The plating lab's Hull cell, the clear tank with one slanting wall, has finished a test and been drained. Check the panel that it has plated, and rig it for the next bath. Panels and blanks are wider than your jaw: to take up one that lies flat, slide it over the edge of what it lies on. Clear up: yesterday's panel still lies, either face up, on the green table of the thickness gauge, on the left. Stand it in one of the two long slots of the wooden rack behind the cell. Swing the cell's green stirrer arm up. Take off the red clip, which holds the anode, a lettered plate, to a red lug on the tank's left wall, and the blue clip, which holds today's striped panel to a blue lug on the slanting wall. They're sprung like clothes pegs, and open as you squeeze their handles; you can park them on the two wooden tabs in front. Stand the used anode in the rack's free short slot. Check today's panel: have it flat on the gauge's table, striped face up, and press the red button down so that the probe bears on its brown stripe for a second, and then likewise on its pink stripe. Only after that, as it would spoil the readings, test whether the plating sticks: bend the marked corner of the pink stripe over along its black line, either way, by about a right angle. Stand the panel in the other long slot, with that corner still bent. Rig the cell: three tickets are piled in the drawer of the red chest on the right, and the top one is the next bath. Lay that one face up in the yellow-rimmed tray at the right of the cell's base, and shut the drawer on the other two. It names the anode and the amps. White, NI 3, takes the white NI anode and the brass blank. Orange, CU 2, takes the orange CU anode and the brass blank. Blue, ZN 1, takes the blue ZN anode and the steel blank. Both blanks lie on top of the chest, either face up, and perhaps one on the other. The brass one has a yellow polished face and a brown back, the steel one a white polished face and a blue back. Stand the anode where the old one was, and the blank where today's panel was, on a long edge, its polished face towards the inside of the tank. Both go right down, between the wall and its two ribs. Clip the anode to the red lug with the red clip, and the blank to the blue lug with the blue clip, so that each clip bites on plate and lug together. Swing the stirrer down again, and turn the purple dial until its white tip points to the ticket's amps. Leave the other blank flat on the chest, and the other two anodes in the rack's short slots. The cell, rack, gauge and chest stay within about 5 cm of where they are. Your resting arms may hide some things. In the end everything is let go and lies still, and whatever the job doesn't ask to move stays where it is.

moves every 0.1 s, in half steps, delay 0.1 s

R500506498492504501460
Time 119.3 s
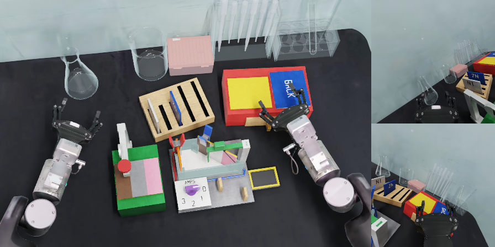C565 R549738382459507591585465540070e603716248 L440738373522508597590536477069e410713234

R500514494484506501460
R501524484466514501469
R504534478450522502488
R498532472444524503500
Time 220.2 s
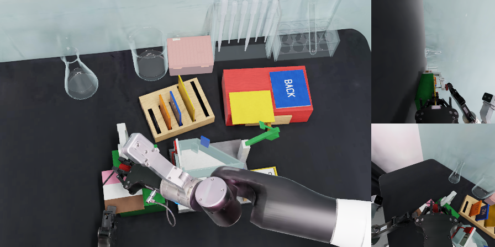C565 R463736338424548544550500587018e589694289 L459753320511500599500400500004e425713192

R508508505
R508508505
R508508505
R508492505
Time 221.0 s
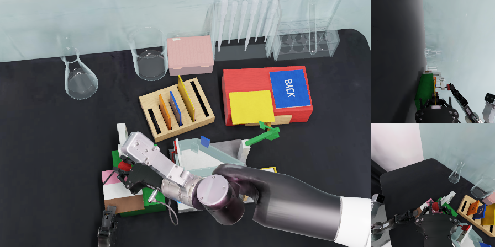C565 R464733337425549543548498587021e591691290 L459753320511500599500400500004e425713192

R525436512552478496500 L492496499498498500497
R535436511561474495500 L470498496
R543436512561474493500 L454496492
R551438512563476493500 L443492485502504502497
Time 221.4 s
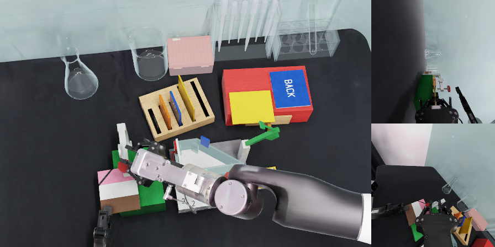C565 R469722339419536546534464587021e599684289 L455752319510501599499400501004e422711191

R555438510565476493500 L443488481502508502497
R559442509565476491500 L452476472504518506497
R561442511565478491500e555470466 L465462465507526511497
R563442509565480491500e551476464 L486446469509534513497
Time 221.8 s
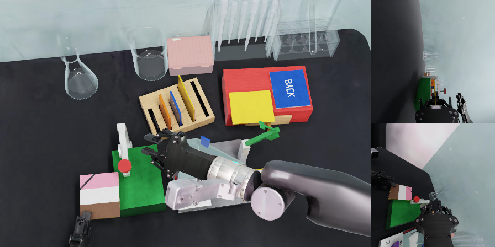C565 R480711341413520544516426565021e610676285 L446748315519498598502400498004e413704190

R564444507563480493500 L502438474511540511497
R560444507565482493500 L533412491517552511497
R558444507565482493500 L554398502521562516497
R548448500565480493500 L574386524525566516497
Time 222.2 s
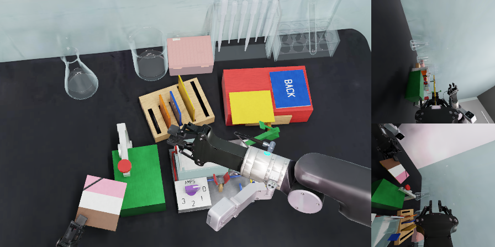C565 R492702341407506537504404526021e618671279 L449734311550492586507401487004e399693194

R544452500565482493500 L579388538525564516497
R533458495559482493500 L582388553527560514497
R525462490557482493500 L581392561527558512497e498542620
R513468489548484496500 L575394564525556510497
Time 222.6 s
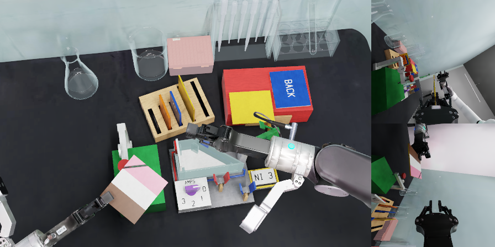C565 R500694339403498524498402482021e621668276 L466714317584488553506405469004e390691213

R507474489541486495500 L569392564525554508497
R499480490530490496500 L548418546520536506497
R497482492522492498500e498506500 L530442530514520501497
R495486494514494499500e498508500 L515476513506510500497
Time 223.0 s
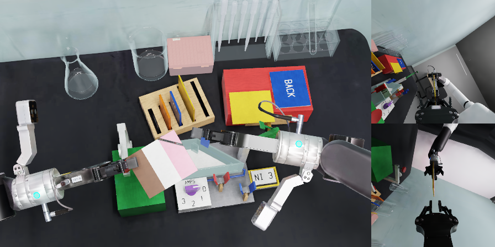C565 R501691337401496515497409458021e622667276 L478698326597488522499410455004e394698236

R496488496506498500500 L507486509
R496492498 L502494502
R498492498 Le495492508
R498492498 Le495492508
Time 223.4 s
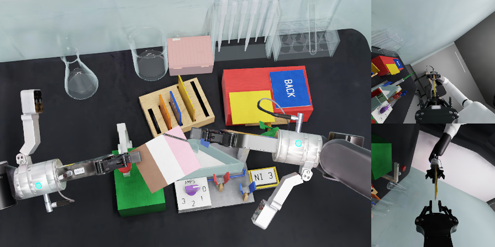C565 R501691337401496514497411454021e621668276 L479695327597488519498411454004e395698239

R498492498
R498494498
hold
hold
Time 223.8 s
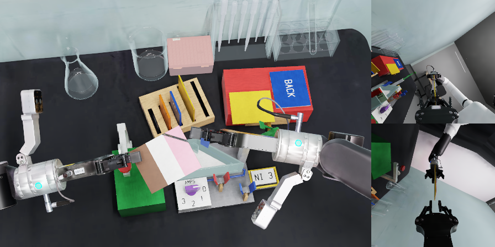C565 R501690337401496514497411454021e621668276 L479695327597488519498411454004e394697240

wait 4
R482500503
R463498505500498502500
R455496506
R459498509
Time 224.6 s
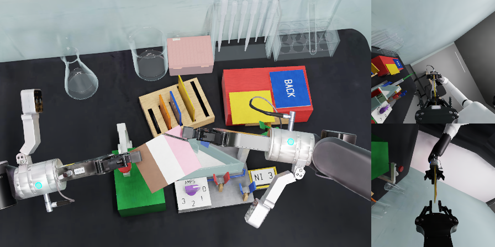C565 R496690337401496513498411453021e619669278 L479695327597488519498411454004e394697240

R473498506
R486498503
R496500504
R498500504
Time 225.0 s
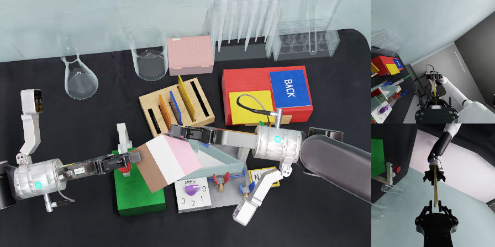C565 R492689338401495512498411454021e616669281 L479695327597488519498411454004e394697240

hold
hold
hold
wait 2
R500500500500498500479
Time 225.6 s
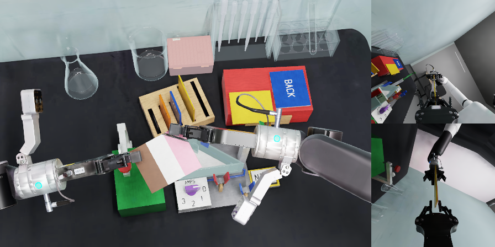C565 R492689338401495513498411454021e616669281 L479695327597488519498411454004e394697240

R500500500500498500479
R500500498500500500488
hold
hold
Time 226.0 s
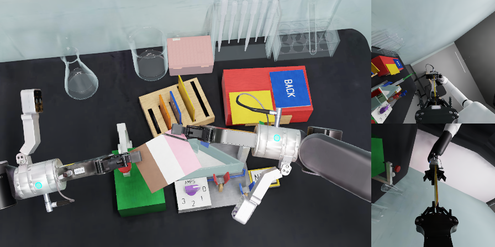C565 R492689338401495513498411454004e616670281 L479695327597488519498411454004e394697240

hold
R500502500490498503497
R500502500479496506497
R498504500463494511497
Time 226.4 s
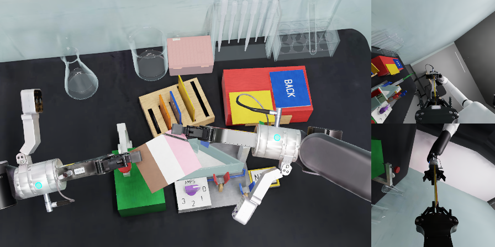C565 R492689338401495512500409458004e616670282 L479695327597488519498411454004e394697240

R498506500453494514497
R498508502449494514497
R498508500447494514497
R498508500449492514497
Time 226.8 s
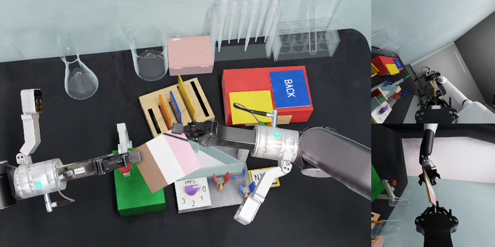C565 R492690339401489511510401491004e614672283 L479695327597488519498411454004e394697240

R498508500449492514497
R498508498447494514497
R498508498447494514497
R498508496449494514497
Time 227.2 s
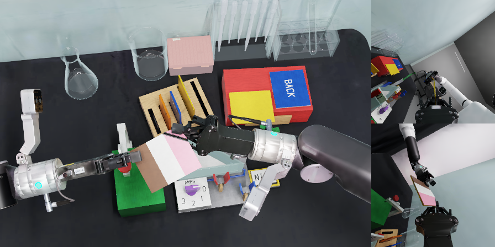C565 R491692338402483511519406529004e613674283 L479695327597487519498411454004e394697240

R498508496449492514497e494518500
R498508496449492514497e496516498
R496506496449494516497
R496506494447494516497
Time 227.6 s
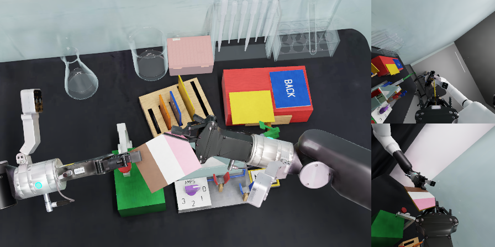C565 R491693338403478514526426562004e612676284 L479695327597488519498411454004e394697240

R496506494447492514497
R498504494463494509497
R498502496475496506497
R498500498486498505497
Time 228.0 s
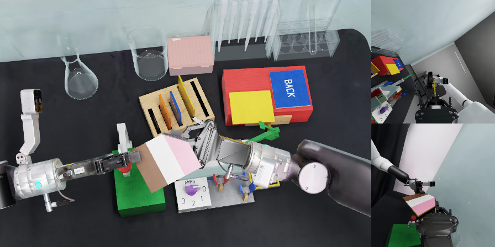C565 R491694337405474518529452583004e611676284 L479695328597488519498411454004e394697240

R498500498494498502497
hold
hold
hold
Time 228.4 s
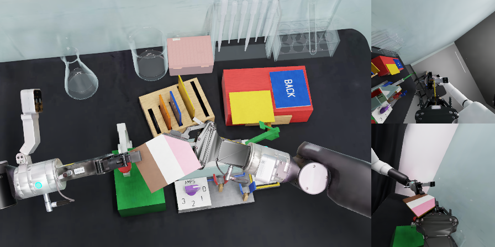C565 R491694337405474518529457585004e611676284 L479695328597488519498411454004e394697240

hold
R500500498500500500519
R500500498500500500519
R500500500500500500515
hold
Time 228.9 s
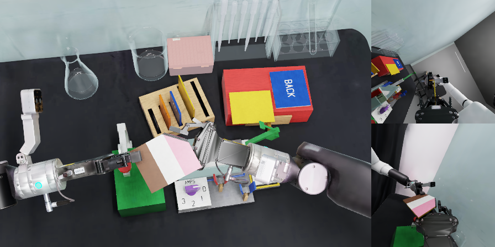C565 R491694337405474518528457586020e611676284 L479695327597488519498411454004e394697240

hold
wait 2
R518506497
R537510493
R558520499499504490500 L502506502508502505497
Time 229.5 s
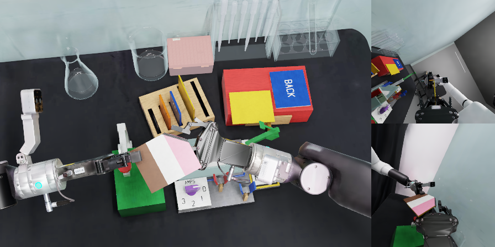C565 R493694337405474518528456585021e613675283 L479695327597488519498411454004e394697240

R568528503496506480500 L502512502515502509497
R567524513495510465500 L505520508535502517497
R557520519494510453500 L509530513548502526497
R539506513495508459500 L513530519556502529497
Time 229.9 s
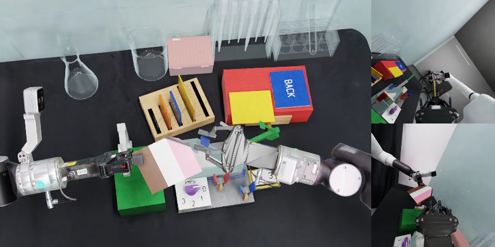C565 R505701338403494523524454586021e621669276 L480699328599495516506421439004e395697242

R523496508499506468500e524472470 L514526523560502527497
R508500501496504472500 L520524526560504527497
R504498500496504472500 L522524528560504527497
R498500498497502468500 L526520530562506525497
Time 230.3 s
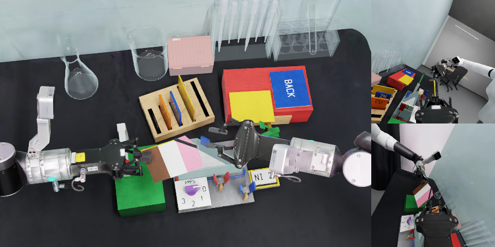C565 R509703340406519527516453587021e626662271 L483706332598509515517457412004e396696247

R494500500495502465500 L528520528562508525497
R488502501493504459500 L530518528562508525497e507490533
R484506501494504453500 L530516528560508525497e508490531
R478506500496502452500 L530518524558510525497
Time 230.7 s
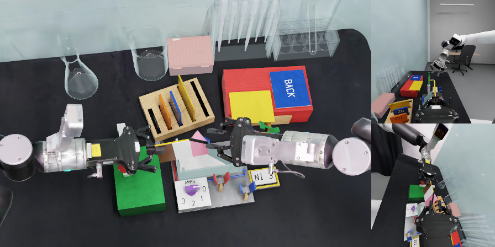C565 R509706340417547529505455589021e624657273 L489711338597520516516503401004e399696253

R476508502494502451500 L532516523556512523497
R478504500495502465500 L523510516539508515497
R484498503500500480500e470488530 L515504511521504508497
R494500502499500490500e485500515 L507502509512502505497
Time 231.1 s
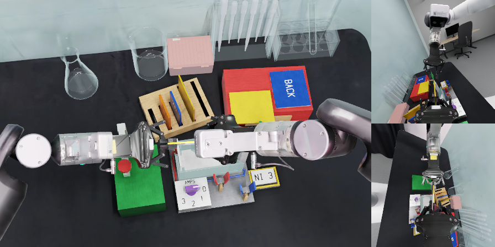C565 R506708341434570528495458591021e617650282 L494714341594528518506536407004e401696257

R494500500 L504498506506500502497
R498504498 L500498504
R498504498
hold
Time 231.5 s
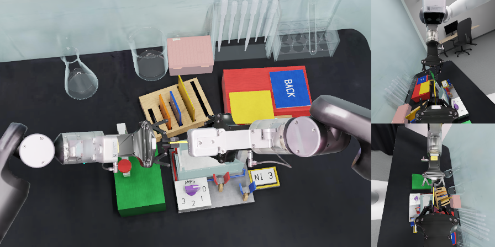C565 R505708341436572528493459591021e615650283 L495714342594529518505540408004e401696258

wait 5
R490514503498502496500
R479530508496504496500
R473534508
R477536508
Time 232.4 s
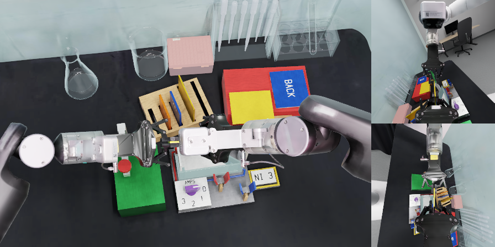C565 R502711342438573528494460592021e613651286 L495714342594529519506540409004e401696258

R483522507
R492512503
R498504502
hold
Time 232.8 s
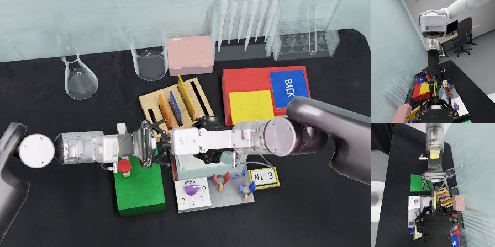C565 R500715343438574528494461592021e610652288 L495714342594529519506540409004e401696258

hold
hold
R500500500502500500479
R498500500502500500479
R500500498500500500488
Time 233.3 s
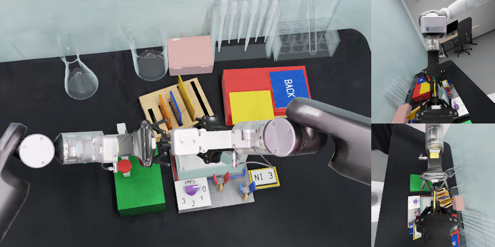C565 R500715343438573528495460592008e610653288 L495714342594529519506540409004e401696258

hold
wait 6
L500500500500500500515
L500500502500500500515
L500500502500500500512
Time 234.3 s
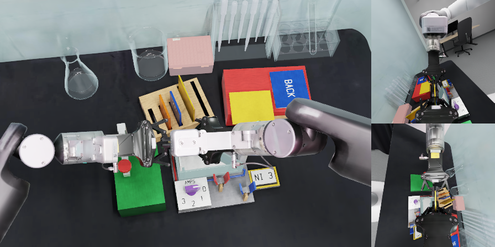C565 R500715343438574528495460592004e610653288 L495714342594529519506540409010e401696258

hold
hold
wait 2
L488496497
L476492494
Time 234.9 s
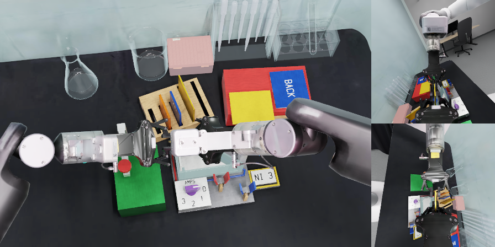C565 R500715343438574528495460592004e610653288 L495714342594529518505540409017e400695257

R501506518498508502497 L446482492
R501512534496518504497 L427478486
R508524573489540509497 L429480490
R512532597485558515497 L443484491
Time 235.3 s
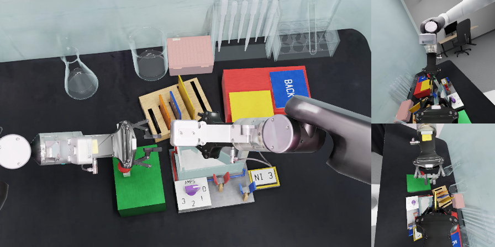C565 R500717349440573533505463593004e608655290 L484711340594529518505540409017e396692254

R517540614485566517497 L454486492502498500500
R515542614483566517497 L458488493
R515546614483568515497 L470490494e481476486
R511548609481568515497e424578524 L480492496e485478493
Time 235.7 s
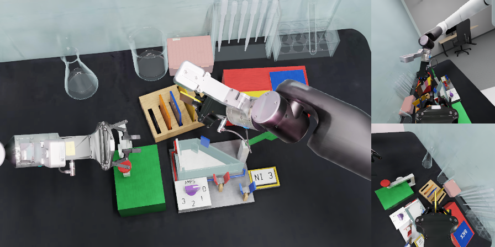C565 R504723372452571551551476582004e600665294 L476708338594529519506541409017e392689250

R506558595477568512497e408576523 L486496499
R503566585473568514497 L490498499
R496570556473556510497 L494498500
R495570534473548508497 L494498500
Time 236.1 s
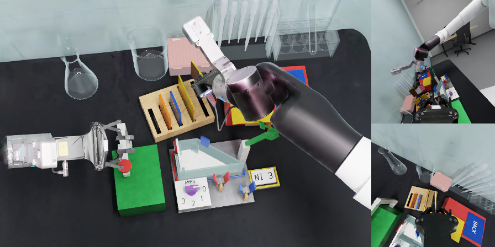C565 R507734391472577558586492551004e583677299 L473707338594529519506541409017e391686249

R493554513484526505497
R496536504494508502497
R500518502 Le494486502
R500512500 Le492484501
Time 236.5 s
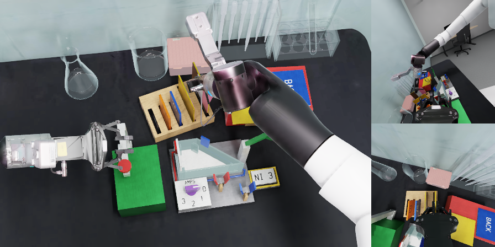C565 R506743394479581554593499537004e572681300 L473707338594529519506541409017e390686249

R498506500
R500504498
hold
hold
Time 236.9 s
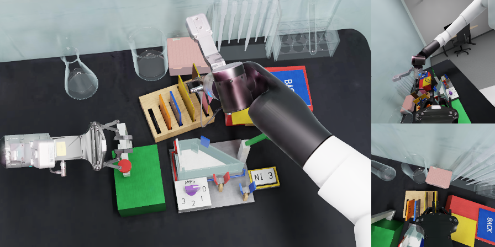C565 R506744394479581554593499537004e571681300 L473707338594529519506541409017e390685249

hold
hold
hold
hold
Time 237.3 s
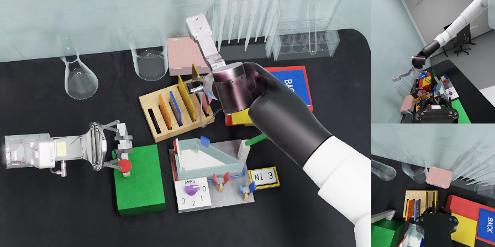C565 R506744394479581554593499537004e571681299 L473707338594529519506541409017e390684249

hold
R500506500
R498512500
R498516500
R496516498
